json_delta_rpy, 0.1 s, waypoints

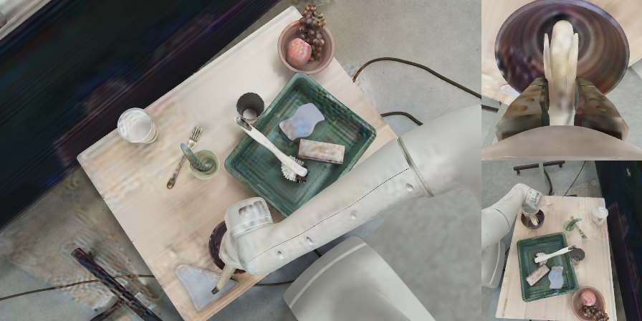R 419 162 85, -16 32 -93, -82 -57 -5, 26. Camera 535 35 888, 8 -5 -100, -63 -78 -1

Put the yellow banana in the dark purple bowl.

{"arm": {"position": {"x": -2.7, "y": -0.2, "z": -8.3}, "rotation": {"roll": -0.5, "pitch": 0.0, "yaw": 0.5}, "grip": 0.00}}
